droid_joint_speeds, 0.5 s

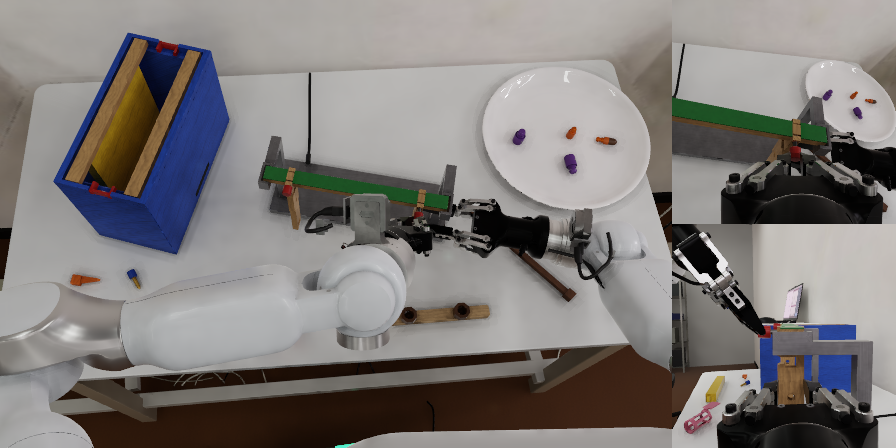R joints -21 52 -39 43 72 35 -75, 527 -120 154, 21 98 -1, 98 -21 0, 30. L joints 3 -67 51 -110 -112 8 -66, 494 -102 216, 58 -37 -72, -19 -93 33, 12. Camera 108 26 1081, 40 -1 -91, -2 -100 0

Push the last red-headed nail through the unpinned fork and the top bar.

[0.00, 0.00, 0.00, 0.00, 0.00, 0.00, 0.00, 1.00, -0.10, -0.17, 0.08, 0.10, 0.00, 0.09, -0.24, 1.00]
